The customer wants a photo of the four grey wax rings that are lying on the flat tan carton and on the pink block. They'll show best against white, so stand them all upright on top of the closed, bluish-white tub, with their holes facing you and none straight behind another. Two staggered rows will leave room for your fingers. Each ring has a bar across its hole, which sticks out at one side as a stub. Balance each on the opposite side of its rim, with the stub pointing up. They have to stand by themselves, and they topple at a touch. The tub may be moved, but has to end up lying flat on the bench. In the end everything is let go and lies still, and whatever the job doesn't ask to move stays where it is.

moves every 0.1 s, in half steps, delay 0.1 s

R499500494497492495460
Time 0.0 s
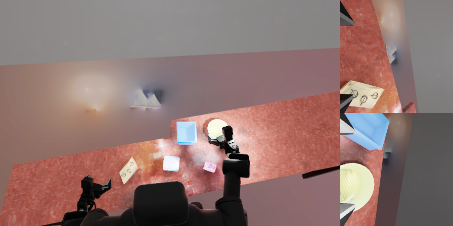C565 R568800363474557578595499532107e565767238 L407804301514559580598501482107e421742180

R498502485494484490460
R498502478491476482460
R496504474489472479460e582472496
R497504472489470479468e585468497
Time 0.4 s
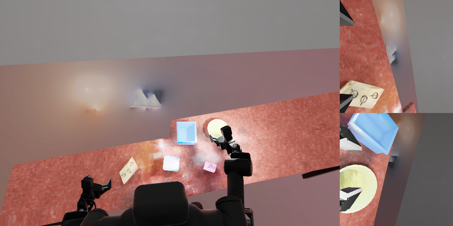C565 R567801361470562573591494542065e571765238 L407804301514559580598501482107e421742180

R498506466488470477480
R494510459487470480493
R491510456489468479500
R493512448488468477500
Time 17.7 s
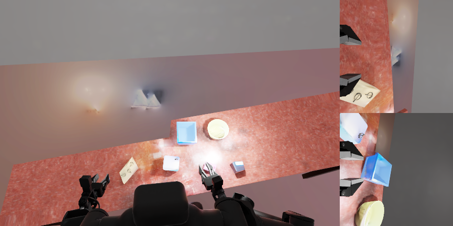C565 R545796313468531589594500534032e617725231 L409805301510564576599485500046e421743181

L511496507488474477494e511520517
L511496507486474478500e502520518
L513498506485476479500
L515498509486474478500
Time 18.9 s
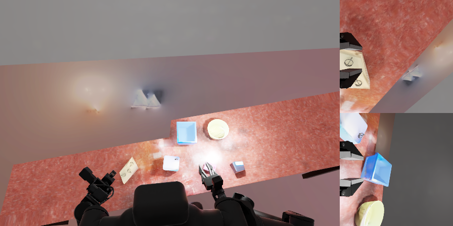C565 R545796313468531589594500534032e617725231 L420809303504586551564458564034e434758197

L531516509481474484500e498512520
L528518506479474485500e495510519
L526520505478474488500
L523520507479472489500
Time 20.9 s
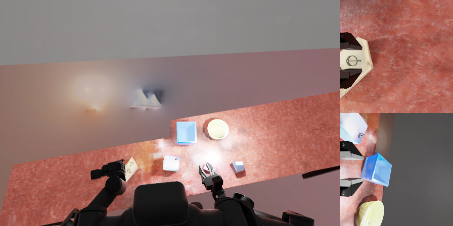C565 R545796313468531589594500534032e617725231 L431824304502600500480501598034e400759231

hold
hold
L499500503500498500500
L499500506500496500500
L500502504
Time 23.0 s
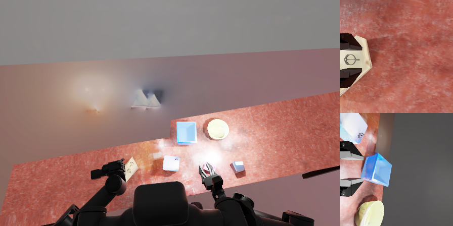C565 R545796313468531589594500534032e617725231 L430825304502600500479500598032e396757235

L498500501500500500494e489492512
L498500501500500500494e489492512
L499498503501500502494
L503498501500500500494
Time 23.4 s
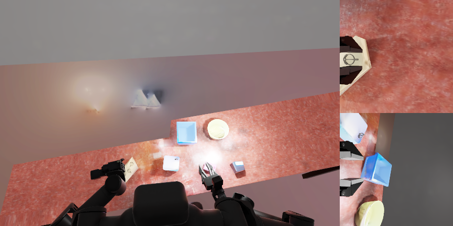C565 R545796313468531589594500534032e617725231 L430825304502600500478501598024e394756236

L503500501500500500494
L501500502500500500494
L501500502500500500495
L501500502500500500495
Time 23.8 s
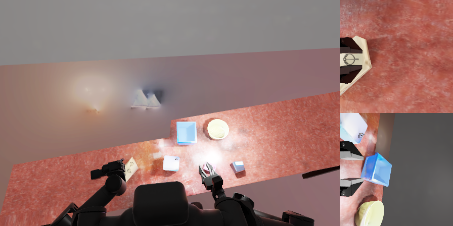C565 R545796313468531589594500534032e617725231 L430825304501600500478501598022e395756236

L503490501507508503507
L504480502513514506500
L507476500520522509500
L509476499523528511500e466474498
L515476498523528514500e469476503
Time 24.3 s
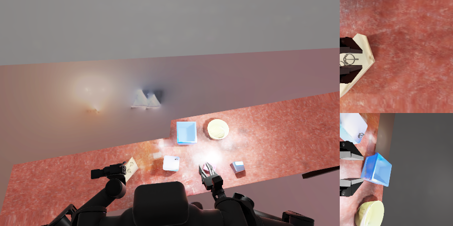C565 R545796313468531589594500534032e617725231 L431821305497599512490488599022e392754234

L517474501524526516500
L527476502526526515500
L531476500524526516500
L540478501525524517500
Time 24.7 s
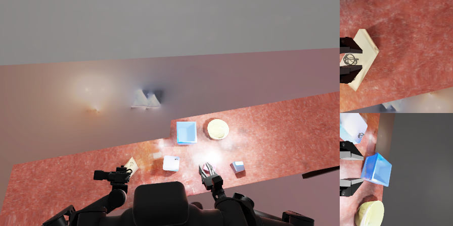C565 R545796313468531589594500534032e617725231 L434815307489594532511469594022e389751234

L547478504525522517500
L558484502522522520500
L563482506523520521500
L569486509522518520500
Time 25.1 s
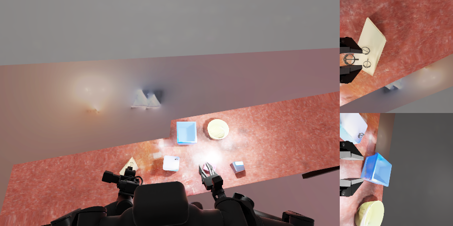C565 R545796313468531589594500534032e617725231 L442810308483585550529456585022e392755233

L572490510520518521500e565536476
L549494507514512515500e551526468
L547500504510510513500
L558494514516512518500
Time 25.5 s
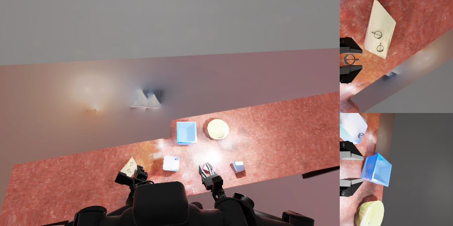C565 R545796313468531589594500534032e617725231 L456807311478573565546449573022e405762229

L556496510514512515500e558520476
L556502510513512518500e564518467
L557504509515510521500
L552504508511510517500
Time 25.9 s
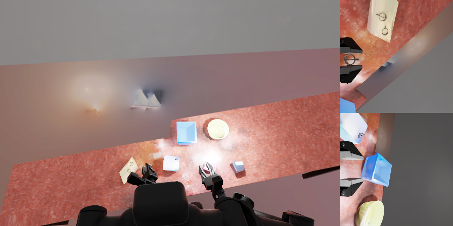C565 R545796313468531589594500534032e617725231 L468805314475561575560448561022e417766226

L554506511512512519500
L563504518516514523500e566510492
L550506512512512516500e553506486
L542514507509510518500
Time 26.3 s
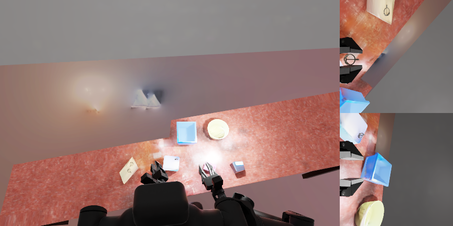C565 R545796313468531589594500534032e617725231 L480805317475549584572451550022e428768226

L552512515517514527500
L558512518518518529500
L548514517516518530500
L526508512511510517500
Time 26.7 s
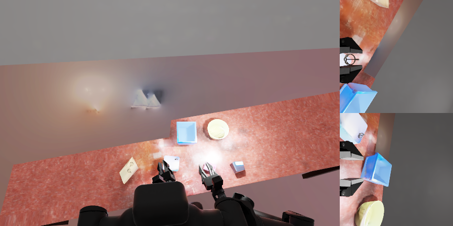C565 R545796313468531589594500534032e617725231 L490808319476534591585461537022e436769229

L522510510512510519500
L526510512516514526500
L518512510509510518500
L514508510509512518500
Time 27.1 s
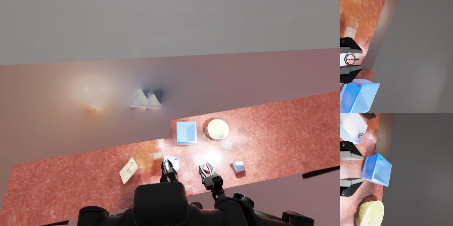C565 R545796313468531589594500534032e617725231 L495810321479522595592472527022e440770233

L516508511512514523500
L510510508510510520500
L509508506509510518500
L509508506510512520500
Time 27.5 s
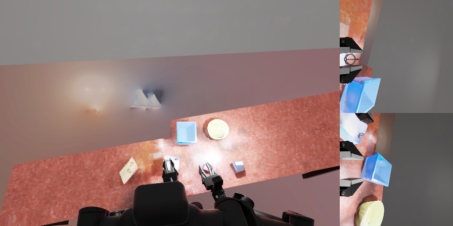C565 R545796313468531589594500534032e617725231 L497811323485513598597484517022e441770237

L507510507508514521500e491500527
L505510509507512519500e490500525
L503508508508510516500
L501508506506508513500
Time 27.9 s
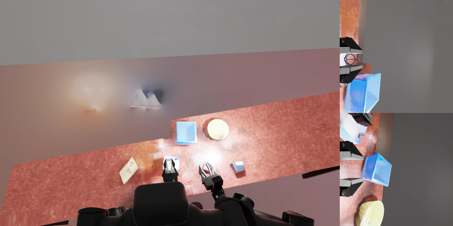C565 R545796313468531589594500534032e617725231 L499812324491506599599495509022e440770240

L500506504503504505500
hold
hold
hold
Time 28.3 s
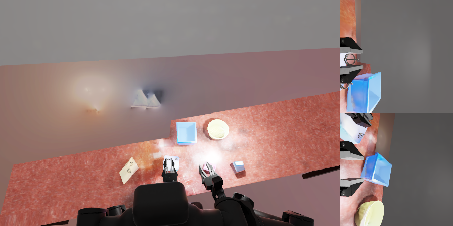C565 R545796313468531589594500534032e617725231 L499814325494503600600500506022e440769242

hold
L502502499
L502506499
L503508501
L503508501
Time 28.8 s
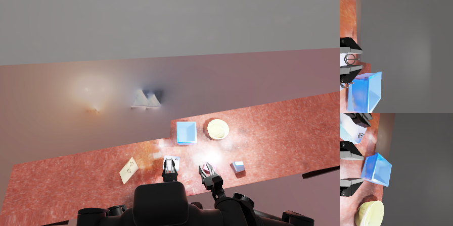C565 R545796313468531589594500534032e617725231 L499814325494503600600499506022e441769242

L500508500
L500510500
L500508500
L501506502
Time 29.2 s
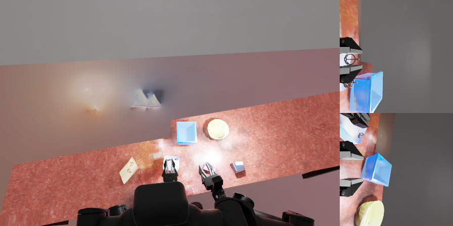C565 R545796313468531589594500534032e617725231 L499816325495503600600499505022e443769243

L500504500
L500504500
L500506500
L500506500
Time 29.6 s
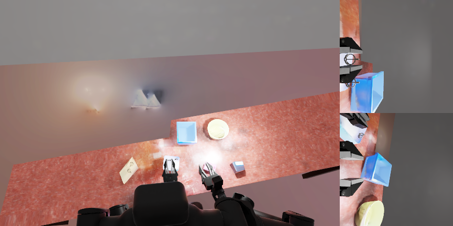C565 R545796313468531589594500534032e617725231 L499817325495503600600499505022e444769243

L500506500
L500500500
hold
hold
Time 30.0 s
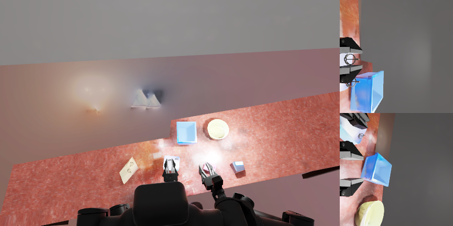C565 R545796313468531589594500534032e617725231 L500817325495502600600499505022e445769243

hold
hold
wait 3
L500502500502500499514
L500500500502500499510
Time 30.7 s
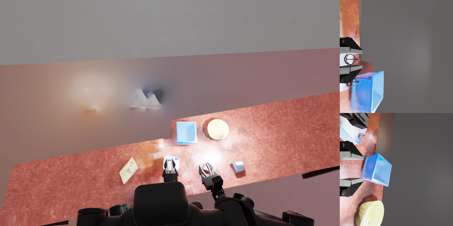C565 R545796313468531589594500534032e617725231 L500817325495502600600499505024e445769243

L501500502500500500505
hold
hold
hold
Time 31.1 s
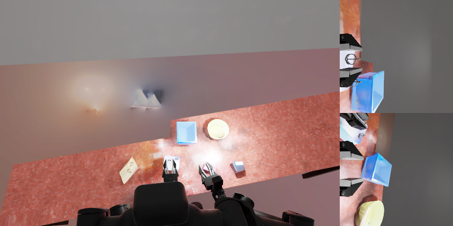C565 R545796313468531589594500534032e617725231 L500817325495502600600499505031e445769243

L500494493
L500490486
L503480470
L505470462
L503480475
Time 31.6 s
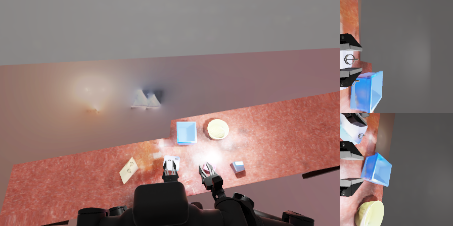C565 R545796313468531589594500534033e617725231 L500814321494502600600499506031e442769241

L501494490
hold
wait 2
L501496497497508507500
L501490497495514515500
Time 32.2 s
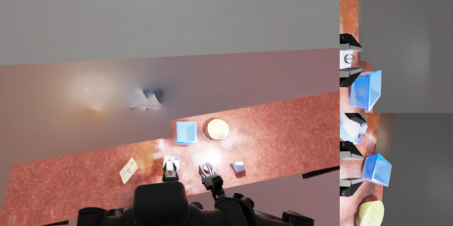C565 R545796313468531589594500534033e617725231 L500813319495502600600499505031e439770239

L496488498494520520500
L498486497490526522500
L493486497490528525500
L493482497491528524500
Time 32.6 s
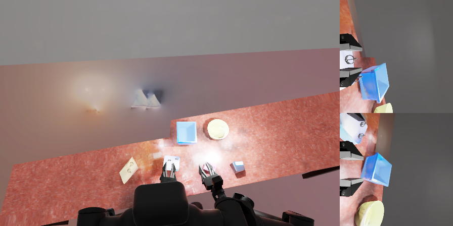C565 R545796313468531589594500534033e617725231 L499811318511510599598516488031e423768238

L489484497491528524500
L486484497491526524500
L480484498490526525500
L480484498490528525500
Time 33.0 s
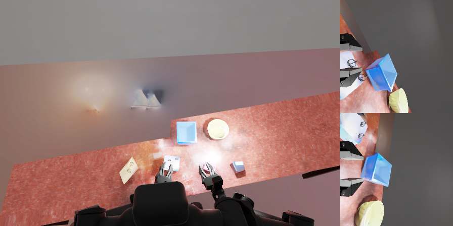C565 R545796313468531589594500534033e617725231 L497809317528521594588533467031e407763241

L473484498492528526500
L468484498492528526500
L463486497491526524500e439456512
L458486497491526524500e443452510
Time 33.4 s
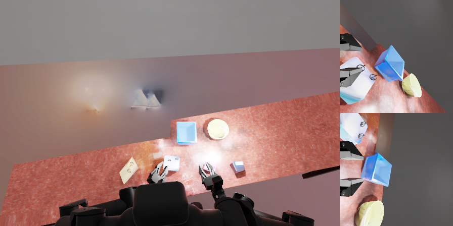C565 R545796313468531589594500534033e617725231 L491808316541535584571545447031e393755245

L451490497491526527500
L446490500492526526500
L444494497492528526500
L440498497491528527500
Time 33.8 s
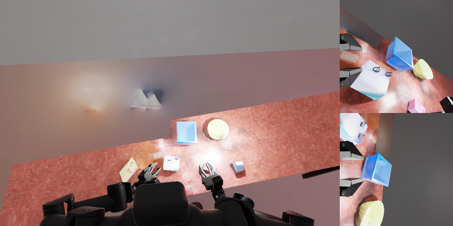C565 R545796313468531589594500534033e617725231 L481807314549550572549552430031e382744247

L438498498492526526500
L438500498492526526500
L437506497491526527500
L436506500492526526500
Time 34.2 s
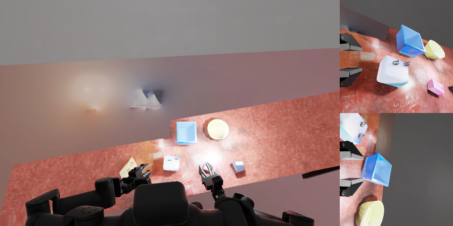C565 R545796313468531589594500534033e617725231 L468808312551565557523553419031e373731249

L441508499492526526500
L443510500492526529500
L448512499491528527500
L451512500492528526500
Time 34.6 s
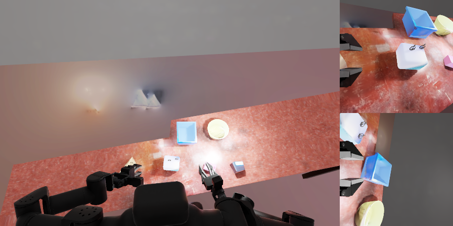C565 R545796313468531589594500534033e617725231 L457811310547578541495549413031e369723250

L454514502491526527500e498494501
L463516502491526527500e501502506
L471516502492526526500
L475516501491526524500
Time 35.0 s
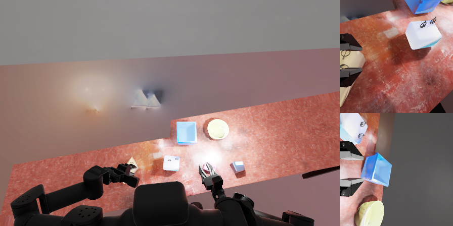C565 R545796313468531589594500534033e617725231 L449814309538588528471540413031e368721250

L480514503490526525500
L482514504491526527500
L489512505492528526500
L489514502491526524500
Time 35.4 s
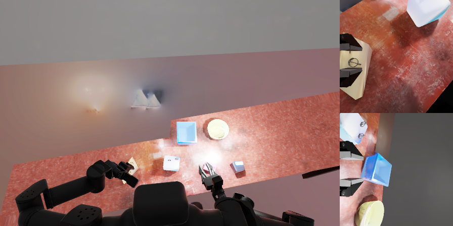C565 R545796313468531589594500534033e617725231 L443818309522597513445524420031e371723256

L495508503495516515500
L498506504496514512500
L496510500493520519500
L498508504493518516500
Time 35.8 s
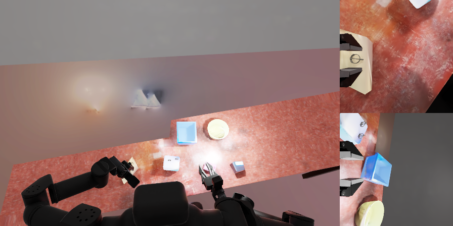C565 R545796313468531589594500534033e617725231 L441820308510599506432511428031e373726261

L500508504496514512500
L498510504497514514500
L500508500496510509500
L501504502
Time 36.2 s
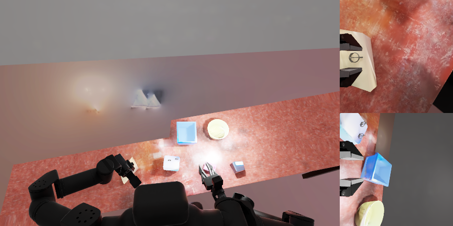C565 R545796313468531589594500534033e617725231 L441822308501600502424502435031e376728265

hold
hold
hold
L501504502500498500500
L502510503500494500500
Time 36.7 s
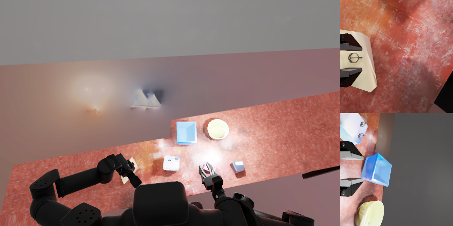C565 R545796313468531589594500534033e617725231 L441822309500600501424501435031e377728266

L501512502500492500500
L502510499
L502508499
L502508499
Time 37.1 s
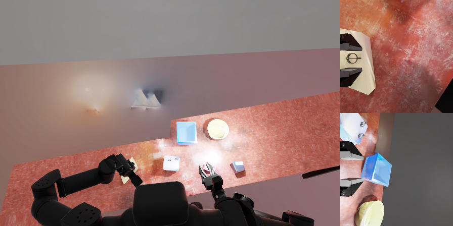C565 R545796313468531589594500534033e617725231 L441824309500600501426501433031e378729266

L500508500
L500508500
L500508500
L502508499
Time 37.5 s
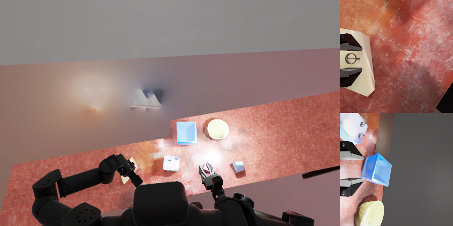C565 R545796313468531589594500534033e617725231 L441825309500600502426501433031e378730266

L502508499
L500500500
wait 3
L500498500500500500495
L500498500500500500495
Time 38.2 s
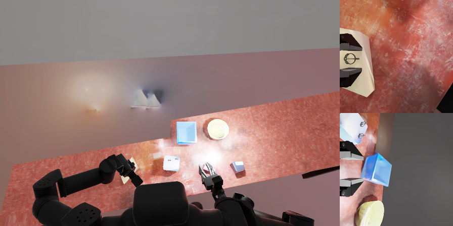C565 R545796313468531589594500534033e617725231 L441826309500600501426501433031e378730267

L500498500500500500494
L501498502500500500494
L501498502500500500494
L501500502500500500494
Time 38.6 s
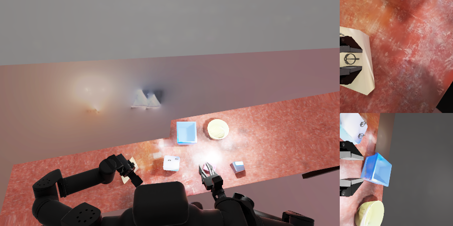C565 R545796313468531589594500534033e617725231 L441825309499600501426500433024e378730267

L501500502500500500494
L501500502500500500494
L501500502500500500495
L501500502500500500495
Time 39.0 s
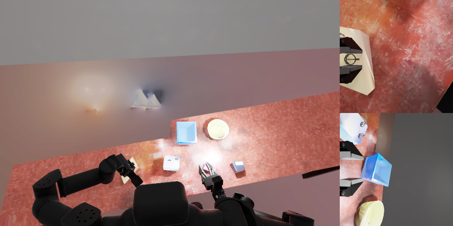C565 R545796313468531589594500534033e617725231 L441825309499600501426500433022e378730266

L503490501503492493507
L503482501506486487500
L503478498508480479500
L506478499509474476500
L506478499509474476500
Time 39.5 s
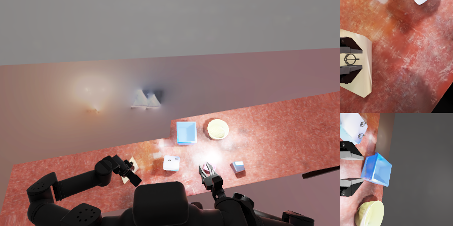C565 R545796313468531589594500534033e617725231 L442822310511599507435512425022e375727262

L511478498510474475500
L511480498510474475500
L516480495509474476500
L520478497509474476500
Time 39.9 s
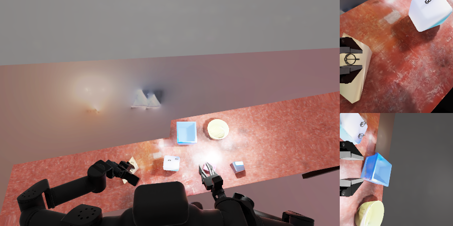C565 R545796313468531589594500534033e617725231 L445817310527595518455529416022e371724255

L526476496508474474500
L530478495508474474500
L536480497510474475500
L543482497510474475500
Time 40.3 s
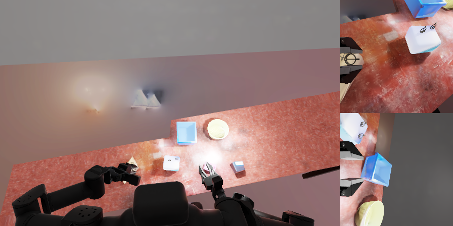C565 R545796313468531589594500534033e617725231 L451813311540586531479542412022e369723251

L546482495508474474500
L554484497508476474500
L558486499509476476500
L564488498508474474500e524552483
